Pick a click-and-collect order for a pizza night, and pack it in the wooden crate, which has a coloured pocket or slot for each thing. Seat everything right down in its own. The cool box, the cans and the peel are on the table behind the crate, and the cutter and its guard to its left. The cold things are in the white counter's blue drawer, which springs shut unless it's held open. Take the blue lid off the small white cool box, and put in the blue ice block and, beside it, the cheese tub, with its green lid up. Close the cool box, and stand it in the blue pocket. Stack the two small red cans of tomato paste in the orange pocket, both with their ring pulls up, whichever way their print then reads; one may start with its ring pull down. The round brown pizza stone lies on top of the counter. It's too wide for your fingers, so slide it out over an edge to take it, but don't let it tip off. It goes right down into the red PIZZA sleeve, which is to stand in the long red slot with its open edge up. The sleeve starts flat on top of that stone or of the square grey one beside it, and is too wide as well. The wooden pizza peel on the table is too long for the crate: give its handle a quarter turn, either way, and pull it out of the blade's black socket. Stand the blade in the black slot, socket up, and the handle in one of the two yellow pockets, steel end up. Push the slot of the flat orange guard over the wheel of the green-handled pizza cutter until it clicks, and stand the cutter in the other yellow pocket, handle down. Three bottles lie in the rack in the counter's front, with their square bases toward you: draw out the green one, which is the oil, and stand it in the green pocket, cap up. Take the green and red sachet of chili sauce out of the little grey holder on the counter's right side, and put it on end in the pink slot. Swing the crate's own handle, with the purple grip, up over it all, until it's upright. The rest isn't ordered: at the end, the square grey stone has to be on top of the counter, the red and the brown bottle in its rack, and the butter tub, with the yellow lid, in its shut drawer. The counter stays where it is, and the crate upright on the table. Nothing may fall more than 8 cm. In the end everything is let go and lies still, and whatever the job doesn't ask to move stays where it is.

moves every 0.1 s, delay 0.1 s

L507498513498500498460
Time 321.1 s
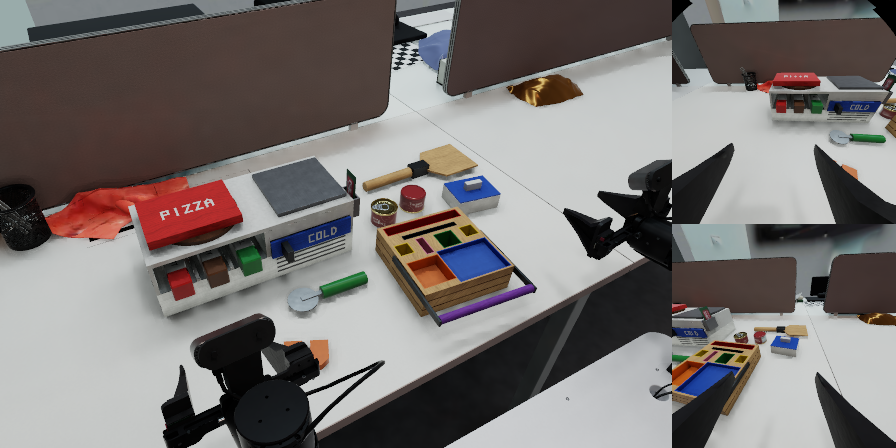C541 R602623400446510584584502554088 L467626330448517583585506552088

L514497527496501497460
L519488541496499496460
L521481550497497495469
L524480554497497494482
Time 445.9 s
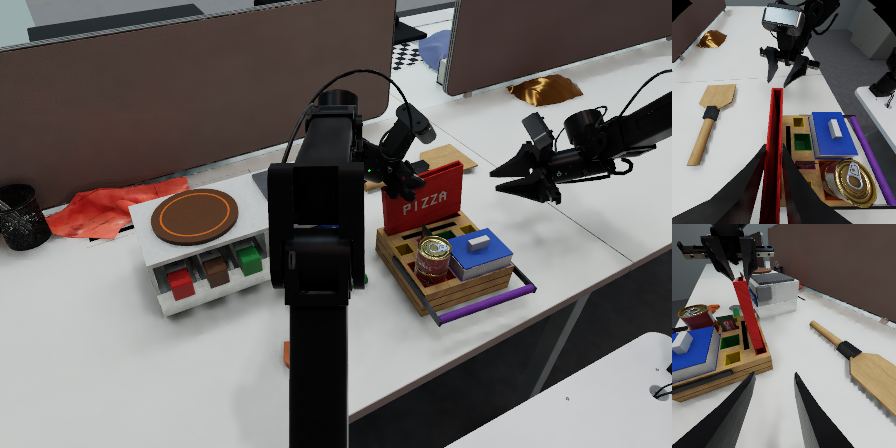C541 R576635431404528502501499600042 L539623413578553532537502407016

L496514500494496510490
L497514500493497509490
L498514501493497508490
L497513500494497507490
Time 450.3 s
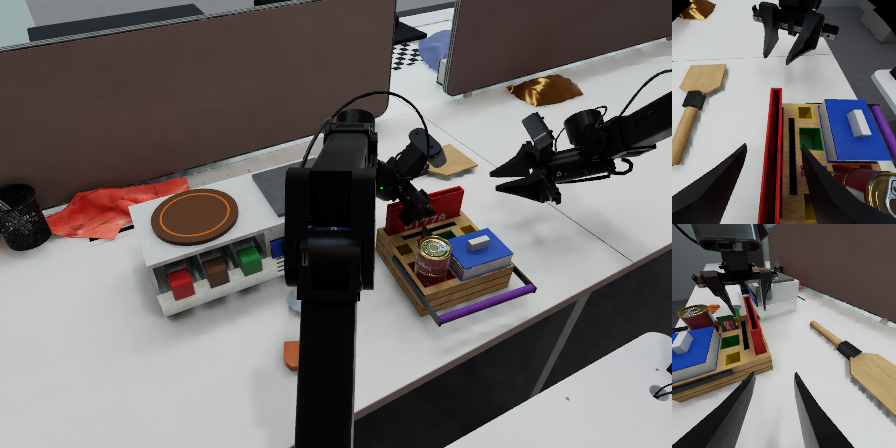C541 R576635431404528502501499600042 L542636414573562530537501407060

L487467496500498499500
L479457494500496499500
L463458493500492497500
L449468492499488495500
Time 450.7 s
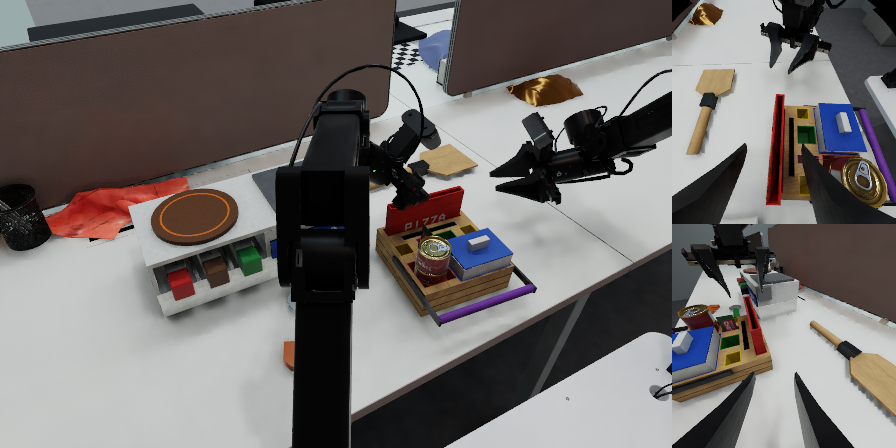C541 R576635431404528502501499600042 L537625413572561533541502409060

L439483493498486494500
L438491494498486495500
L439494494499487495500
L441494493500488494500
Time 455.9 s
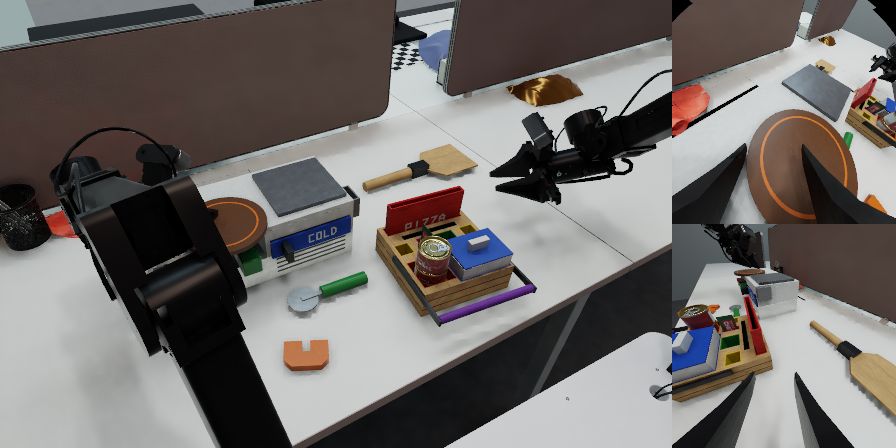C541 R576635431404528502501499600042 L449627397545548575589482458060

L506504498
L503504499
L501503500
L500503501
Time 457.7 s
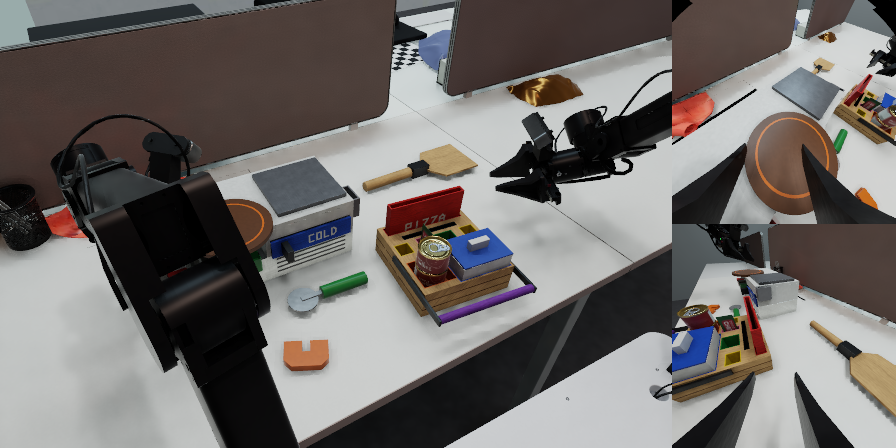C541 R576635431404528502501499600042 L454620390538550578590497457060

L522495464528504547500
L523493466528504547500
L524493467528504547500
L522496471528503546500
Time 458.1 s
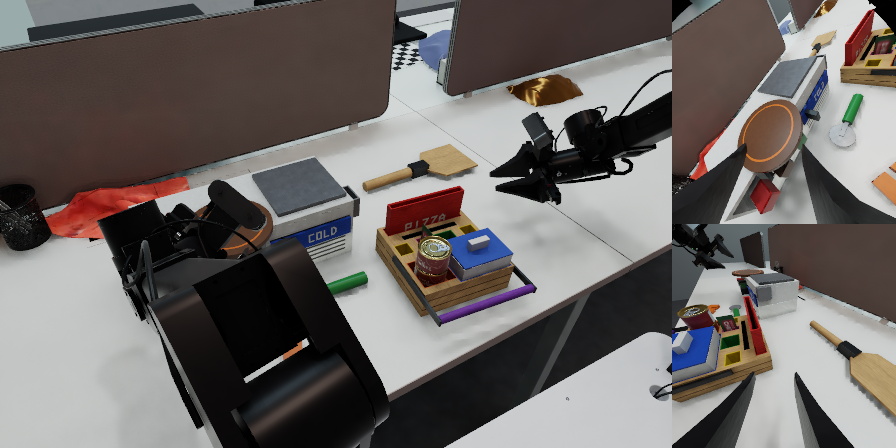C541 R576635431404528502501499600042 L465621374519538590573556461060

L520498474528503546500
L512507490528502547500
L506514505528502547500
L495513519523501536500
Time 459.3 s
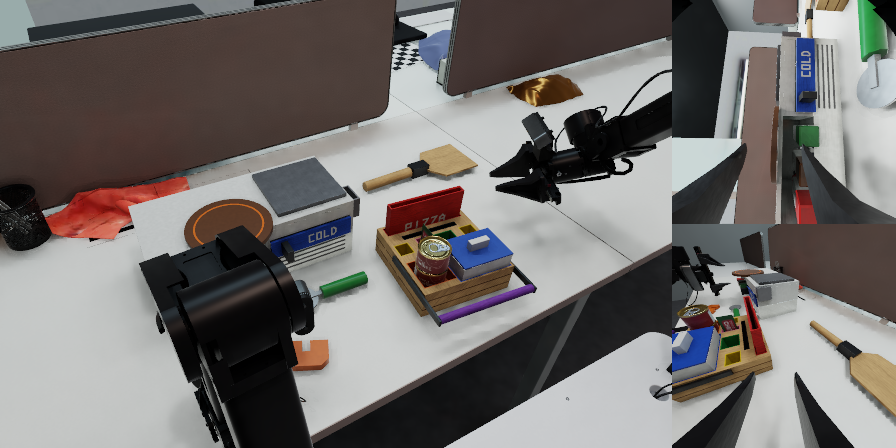C541 R576635431404528502501499600042 L470629374509500600499600500060

hold
hold
hold
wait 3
L500500500500500500470
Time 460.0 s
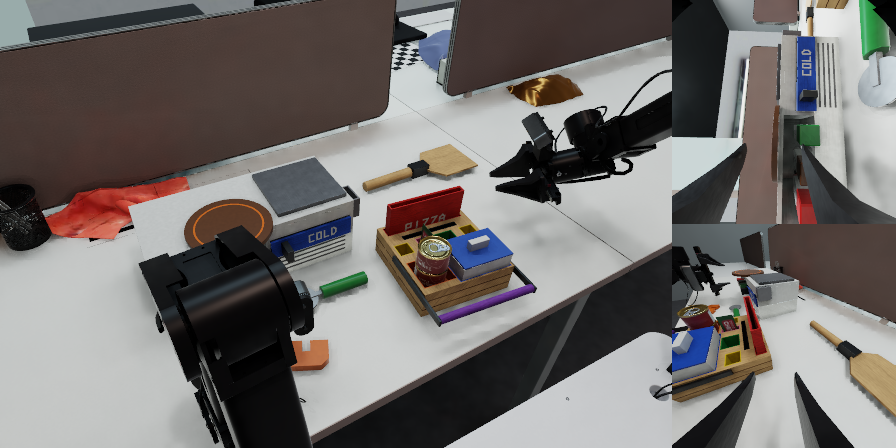C541 R576635431404528502501499600042 L470629373509499600499600501060

L500500500500500500470
L500500500500500500483
hold
hold
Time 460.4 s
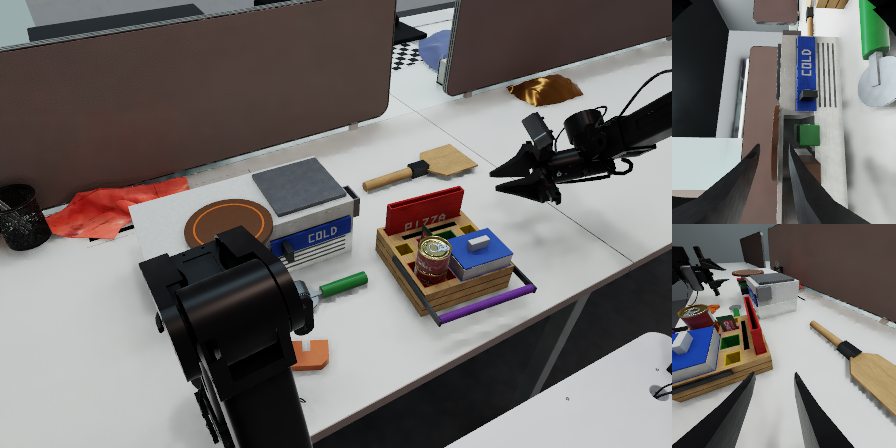C541 R576635431404528502501499600042 L470629373509499600499600501031

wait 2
L497500506
L494500511
L494501512
L495502511
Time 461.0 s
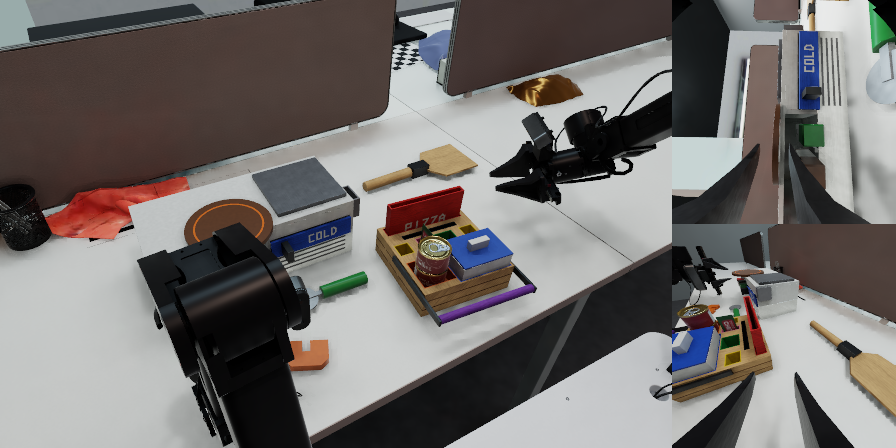C541 R576635431404528502501499600042 L468629376509499600498600502031

L496501509
L498501506
L499502505
L498502506
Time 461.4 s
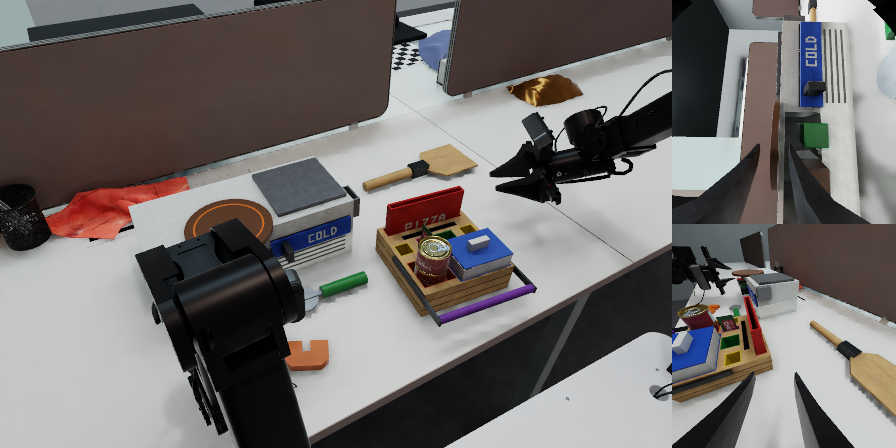C541 R576635431404528502501499600042 L467629379508499600499600501031

L497501507
L497500508
L499501505
L500502502
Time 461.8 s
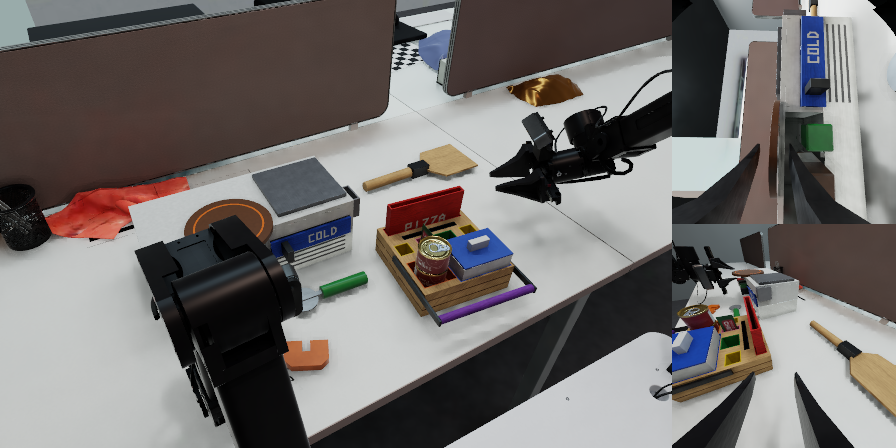C541 R576635431404528502501499600042 L465629381508499600499600501031

L501501501
hold
hold
hold
L500500501500500500469
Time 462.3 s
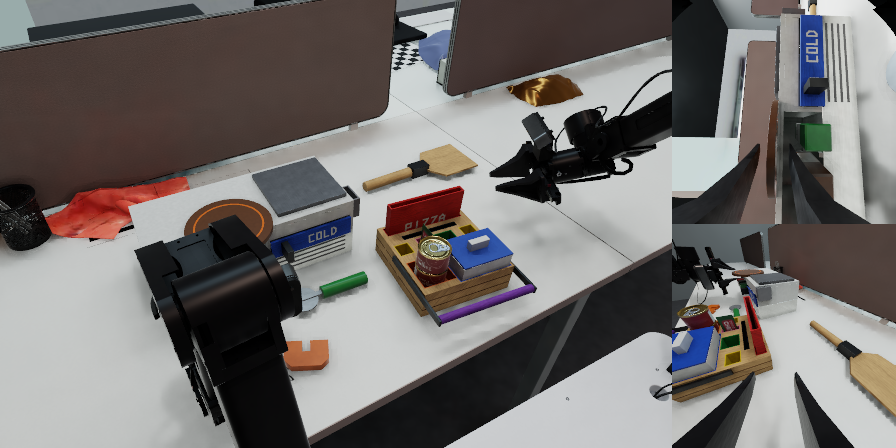C541 R576635431404528502501499600042 L465630381508500600499600501031

L500500501500500500469
L500500500500500500484
L500502500499500499493
L501502500499500500493
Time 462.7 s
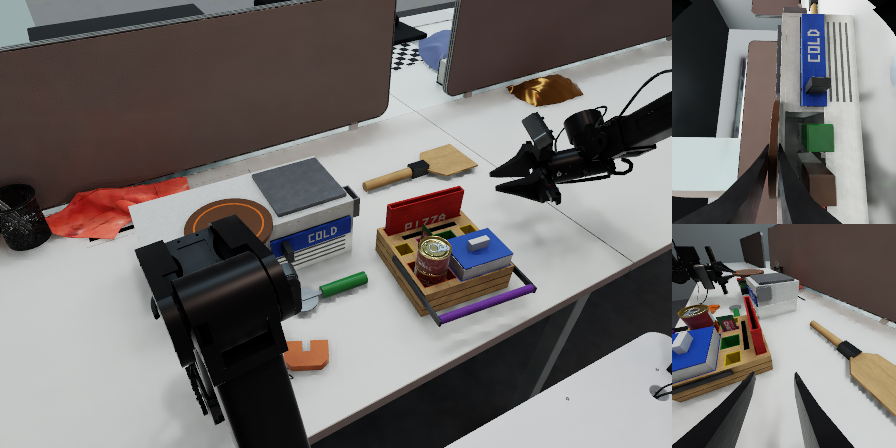C541 R576635431404528502501499600042 L465629381508499600499600501008

L501502500499500500493
hold
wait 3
L503500497497501498493
L505498494495501496493
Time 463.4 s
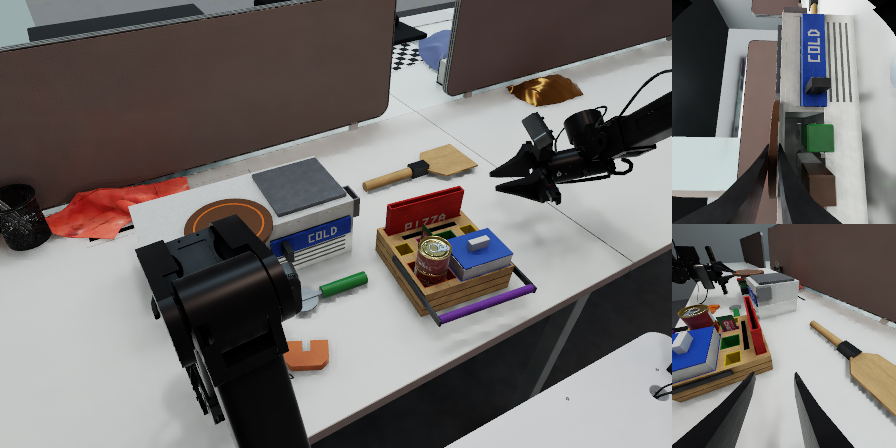C541 R576635431404528502501499600042 L465629381508500600499600500008

L510490489491503493493
L515482485488505490493
L523469482484507484493
L527457480481507480493
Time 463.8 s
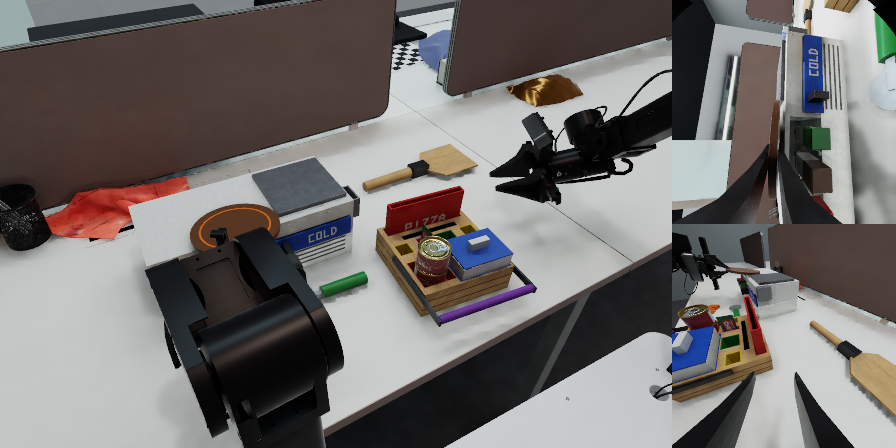C541 R576635431404528502501499600042 L470624377512512599508599487008

L537459493477507477493
L546470505473507475493
L552481517474508476493
L552480524478508478493
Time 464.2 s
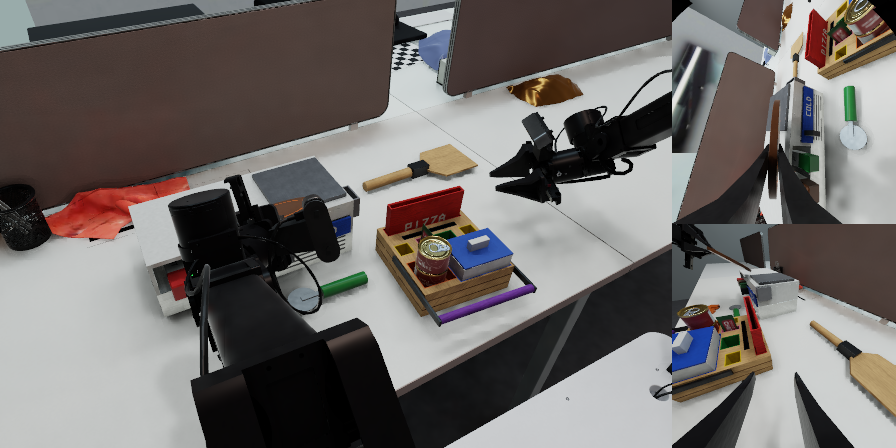C541 R576635431404528502501499600042 L488611377530539587533581452008

L555480528480510478493
L557479529481510477493
L557481529480510476493
L557481528480511475493
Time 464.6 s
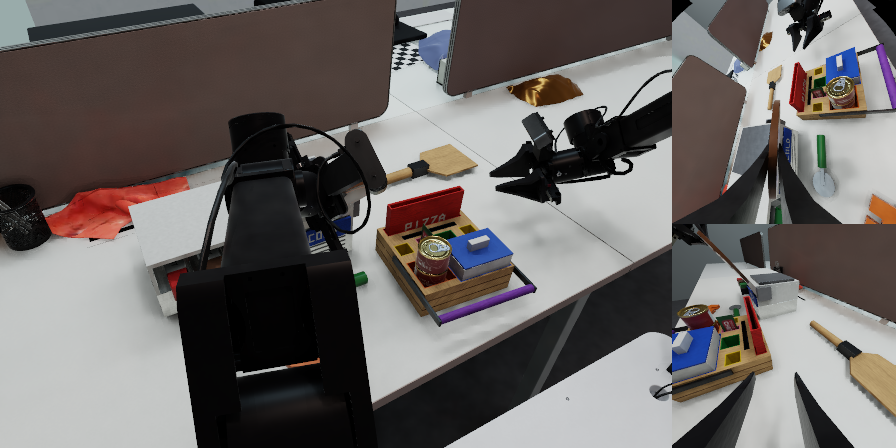C541 R576635431404528502501499600042 L507607386550551570542557429008

L556480528479511475493
L556480529477511475493
L550479535479511476493
L543478540480510477493
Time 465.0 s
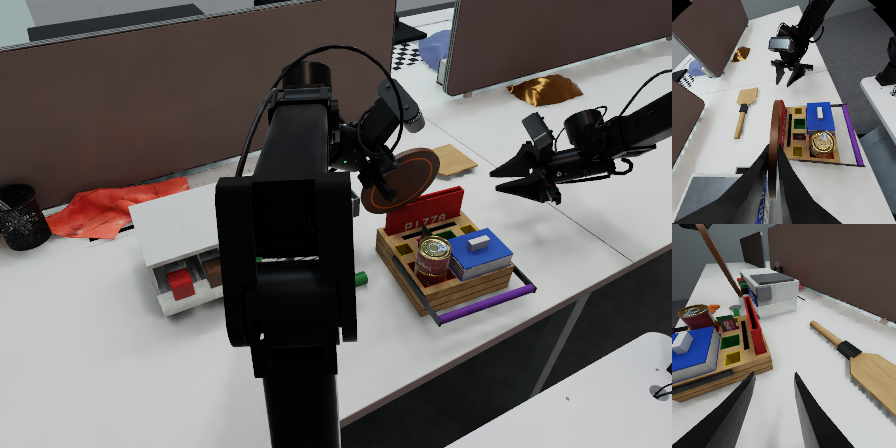C541 R576635431404528502501499600042 L530603401574551544543515411008

L527490536489507484493
L515503527497504491493
L506500515502502495493
L503495507503501497493
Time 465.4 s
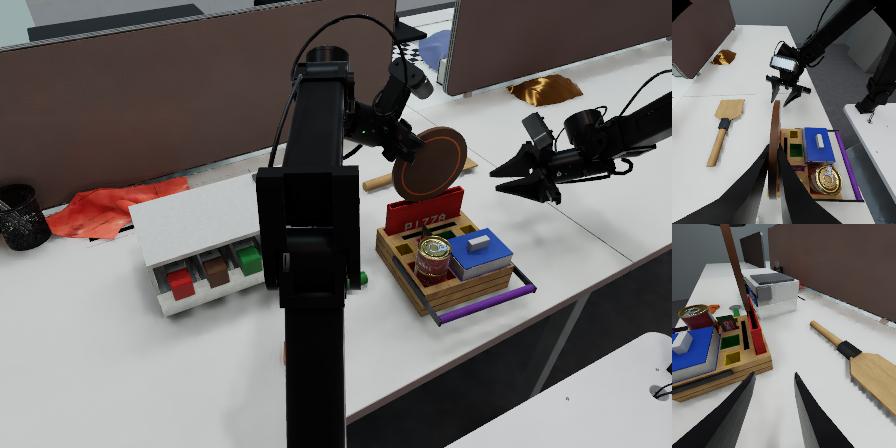C541 R576635431404528502501499600042 L537605412582546535539500408008

L502493503503501498493
L502489502504501497493
L502489502504501497493
L502489502504501497493
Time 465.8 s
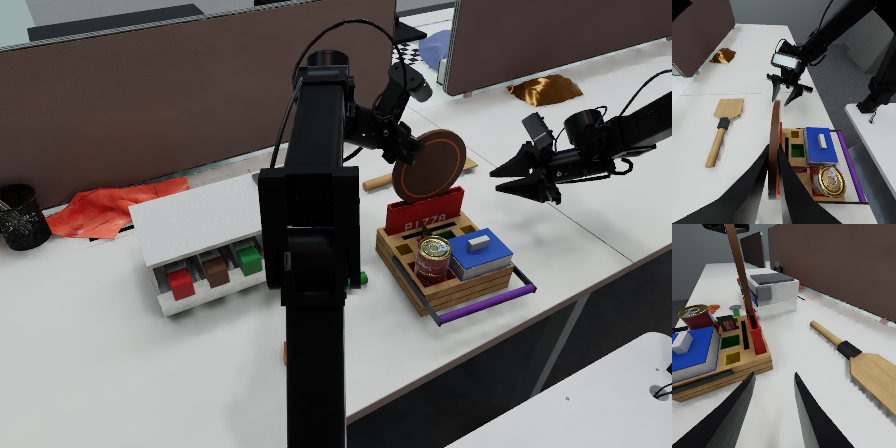C541 R576635431404528502501499600042 L537606413581546535539500408008

L502489500503501497493
L501491500502501498493
L501493499
L500495499
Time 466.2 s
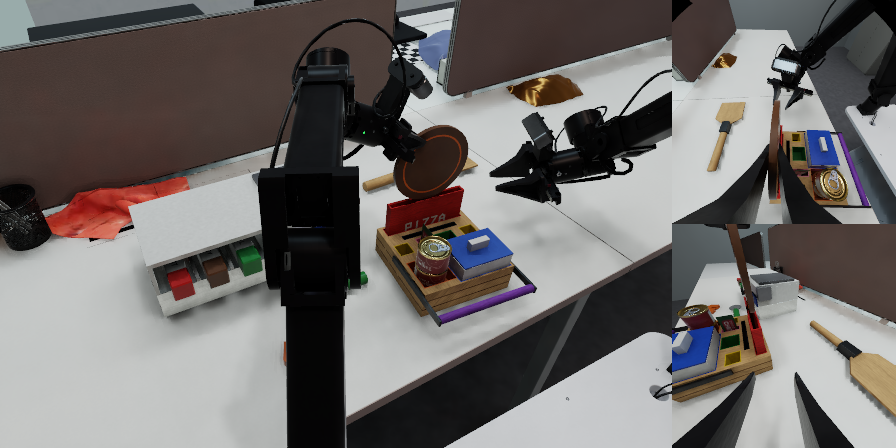C541 R576635431404528502501499600042 L538604413583544535539501408008

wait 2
L499500499
L498501498
L498501498
L499502500
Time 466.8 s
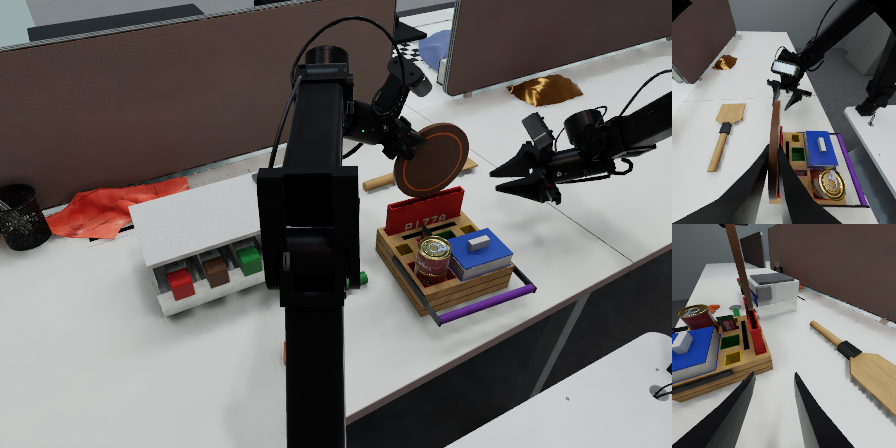C541 R576635431404528502501499600042 L537603413583543535539501408008

hold
hold
hold
hold
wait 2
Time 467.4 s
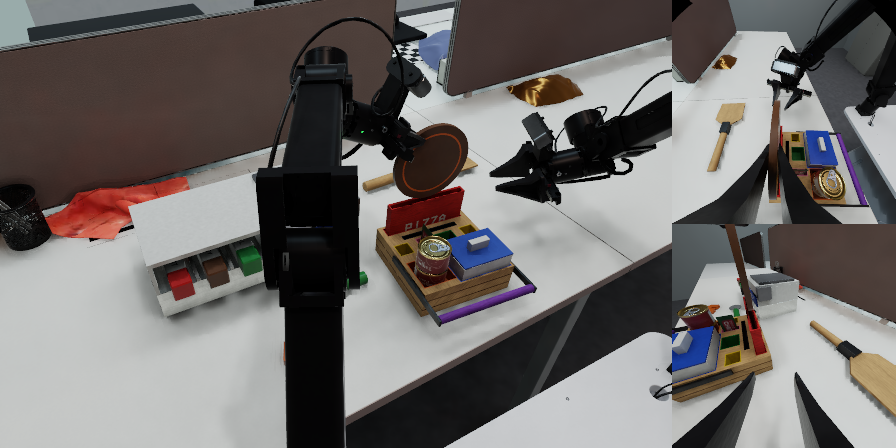C541 R576635431404528502501499600042 L537603413583543535539501408008

hold
L501502500
L501502500499501500493
L501503500
L502507500
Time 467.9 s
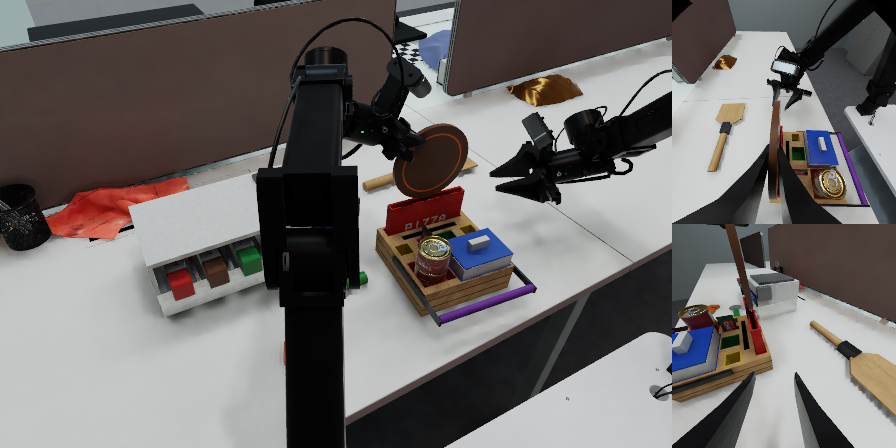C541 R576635431404528502501499600042 L537603413583543535538502408008

L502512500498500502493
L502512501
L501512501499499503493
L500513502498499503493
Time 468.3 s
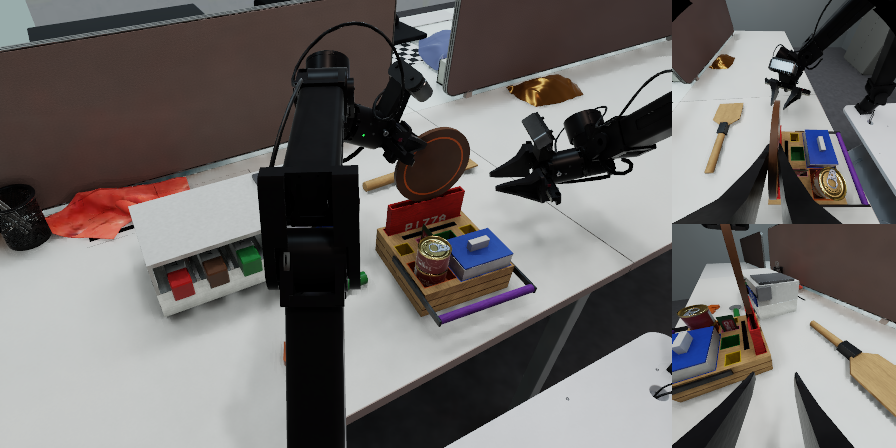C541 R576635431404528502501499600042 L538606412583544534537501407008

L500511502498499504493
L500511502498499503493
L501514502498499504493
L500516502498499504493
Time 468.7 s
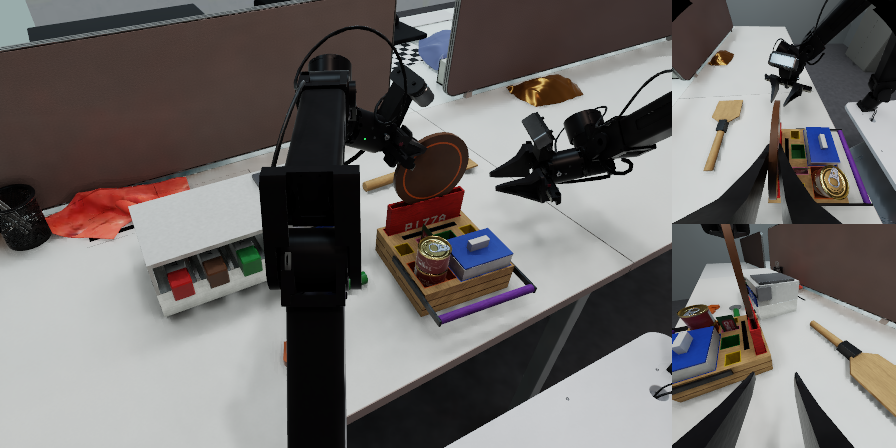C541 R576635431404528502501499600042 L538608413582546534538501407008

L500516502498499504493
L500516502498499503493
L500515502498499503493
L500515503498499504493
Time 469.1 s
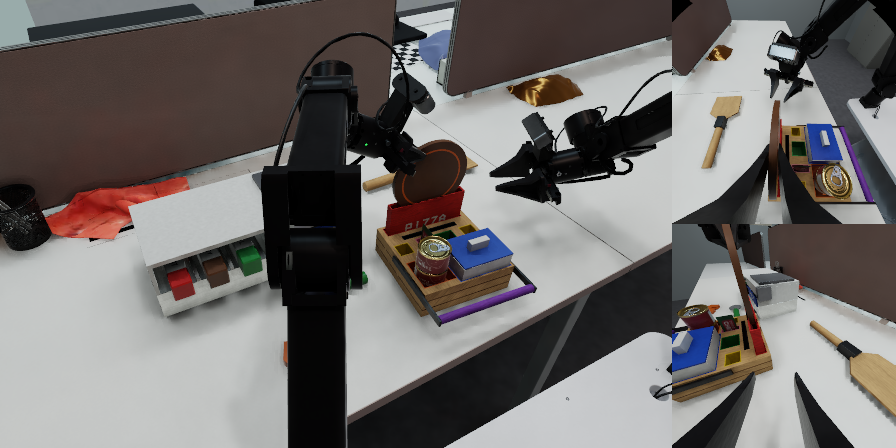C541 R576635431404528502501499600042 L538611412581548534538501407008

L501514503498499504493
L501515502498499504493
L500514501498499503493
L500515502498499503493
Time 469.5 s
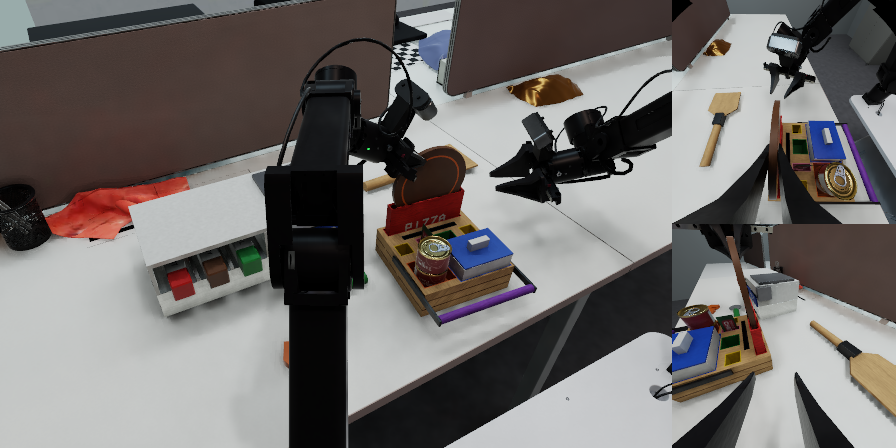C541 R576635431404528502501499600042 L538614413580551533538501407008

L500514502498499504493
L500514502498499504493
L500515502498499504493
L500515502498499503493
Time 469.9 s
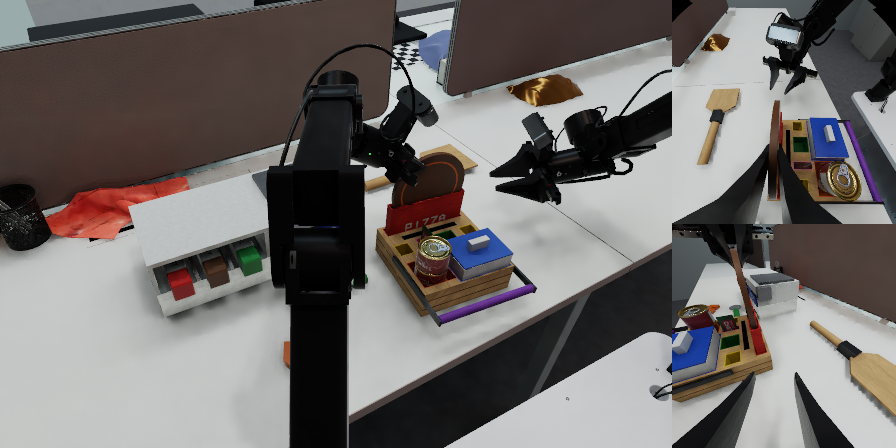C541 R576635431404528502501499600042 L539617413578553533538502407008

L500515501497499503493
L500516502498499504493
L500516501498499504493
L500515501498499504493
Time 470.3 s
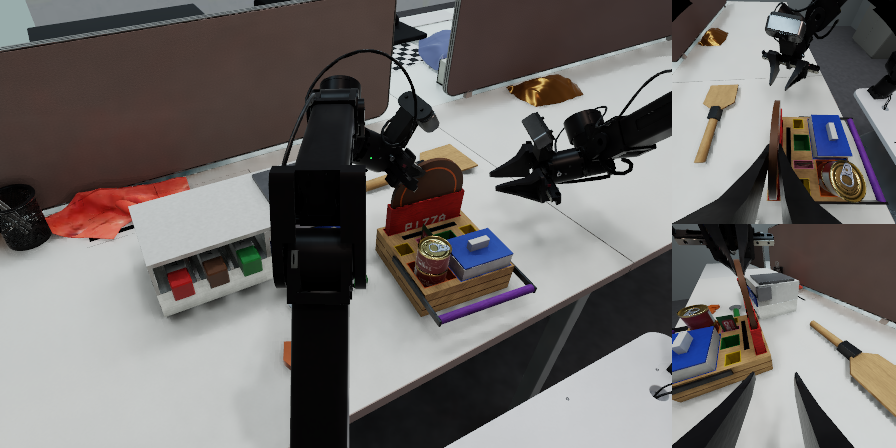C541 R576635431404528502501499600042 L539619413577555532538501407008

L500515502498499504493
L500515502498499504493
L501515502498499503493
L501515502498499503493
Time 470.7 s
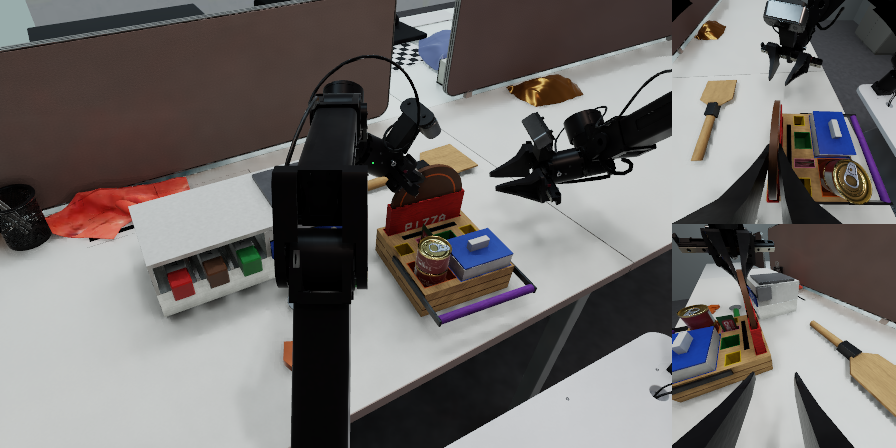C541 R576635431404528502501499600042 L539622413576557532538501408008

L500515502498499504493
L500515501498499504493
L500515501498499504493
L500516501498500504493
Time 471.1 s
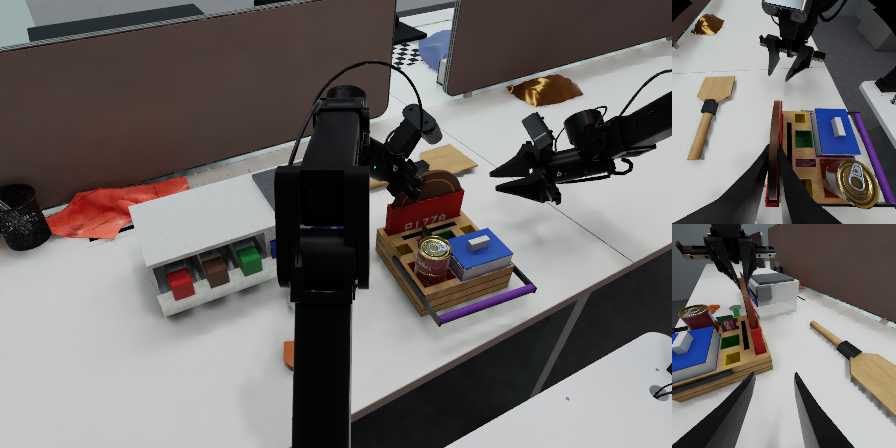C541 R576635431404528502501499600042 L540625413574559532538501408008

L500516502498499504493
L500515502497499504493
L500514501498499504493
L500515500498499504493
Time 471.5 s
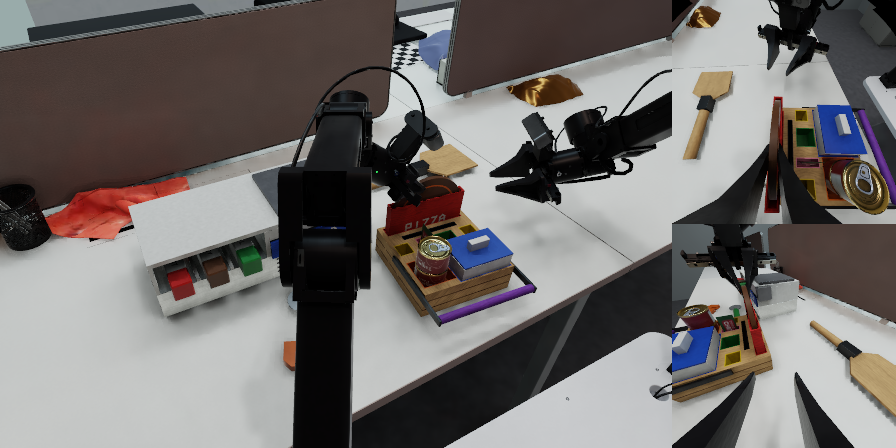C541 R576635431404528502501499600042 L540629414573561531538501408008

L499512500498499503493
L499508501
L499508501
L499508501
L499508500
L499508500
L499508501
L499507501
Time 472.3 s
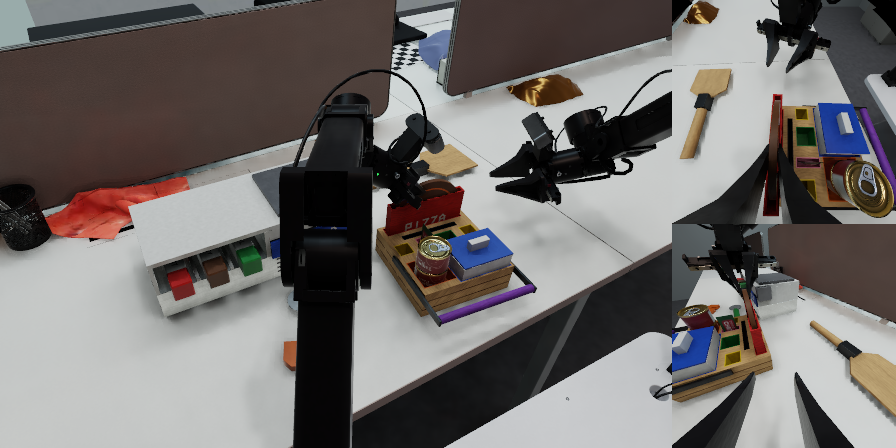C541 R576635431404528502501499600042 L540629414572562530538501407008

L500500500500500500493
hold
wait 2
L500500500500500500539
L500500500500500500539
